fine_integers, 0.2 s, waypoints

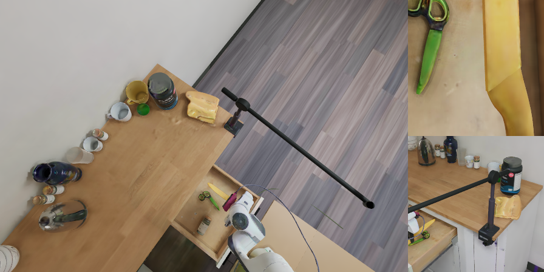R 295 -180 -53, -2 -15 -99, -4 -99 16, 29. Camera 525 -169 1230, 12 -17 -98, -81 -59 0
29462,-18040,-5269,29852,-622,-193,2850

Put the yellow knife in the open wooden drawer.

29973,-18194,-10890,29924,-869,-199,0
